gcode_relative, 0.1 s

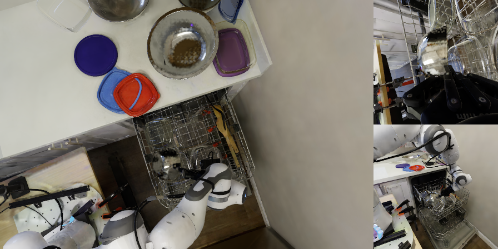R 515 67 -205, -58 51 -63, 61 -25 -76, 3. Camera 570 145 979, 5 10 -99, 91 -41 0

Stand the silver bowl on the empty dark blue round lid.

G91 G1 X0.0 Y0.1 Z18.3 A0.7 B-1.3 C1.0 S0.4
